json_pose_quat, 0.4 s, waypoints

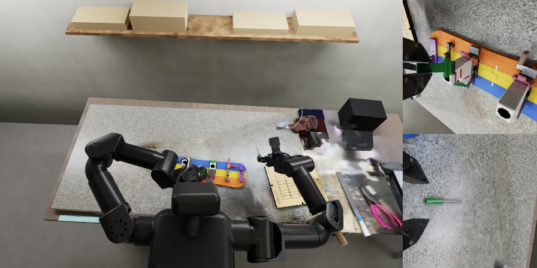R 504 -374 67, 54 13 -83, 23 -97 0, 53. L 332 -34 204, 47 -46 -76, 88 29 37, 15. Camera -151 -37 1344, 53 2 -85, 5 -100 0
{"right": {"position": [0.504, -0.374, 0.067], "rotation": [0.033, -0.950, -0.112, -0.291], "gripper": 0.053}, "left": {"position": [0.332, -0.034, 0.204], "rotation": [0.348, 0.593, 0.725, -0.032], "gripper": 0.015}}

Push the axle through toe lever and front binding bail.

{"right": {"position": [0.508, -0.372, 0.057], "rotation": [0.034, -0.951, -0.111, -0.287], "gripper": 0.042}, "left": {"position": [0.332, -0.033, 0.204], "gripper": 0.000}}
